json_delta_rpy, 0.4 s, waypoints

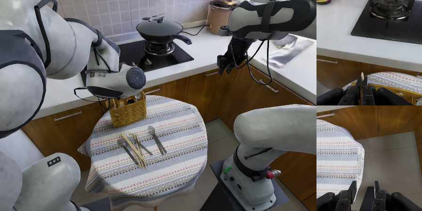R 349 -398 304, 15 8 -99, 1 -100 -7, 35. L 471 114 208, 68 24 -69, 32 -95 -3, 5. Camera -197 92 791, 65 -21 -73, -30 -95 0

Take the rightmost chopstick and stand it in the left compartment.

{"right": {"position": {"x": 0.0, "y": -0.1, "z": 0.0}, "rotation": {"roll": 0.1, "pitch": 0.0, "yaw": 0.0}, "grip": 0.39}, "left": {"position": {"x": -2.6, "y": 3.1, "z": -14.2}, "rotation": {"roll": 1.0, "pitch": 0.1, "yaw": 0.6}, "grip": 0.00}}
